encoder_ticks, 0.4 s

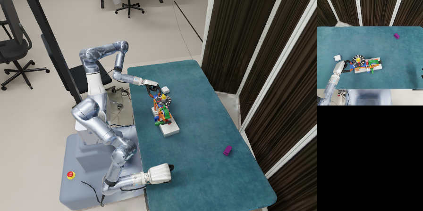R joints 36 -84 -50 -79 -41 119 21, 339 -435 161, 38 54 -75, 89 1 46, 44, tips -23 93 113, -39 129 134, -34 77 77, -48 82 64, -65 80 58. L joints -53 -83 1 -120 32 88 3, 382 136 146, 15 -81 -57, 98 18 0, 33, tips -5 98 117, 12 123 147, 13 82 72, 32 78 72, 49 80 66. Camera 225 -829 1142, 12 65 -75, 98 -19 -1
2455,1098,1476,1155,1586,3407,2285,44,-23,93,113,-39,129,134,-34,77,77,-48,82,64,-65,80,58,1447,1105,2060,687,2412,3048,2085,33,-5,98,117,12,123,147,13,82,72,32,78,72,49,80,66

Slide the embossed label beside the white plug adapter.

2455,1098,1476,1155,1586,3407,2285,50,-23,93,113,-39,129,134,-34,78,77,-48,82,64,-65,80,58,1464,1125,2076,684,2434,3040,2069,27,-5,97,118,12,123,147,13,82,71,32,78,72,49,80,66
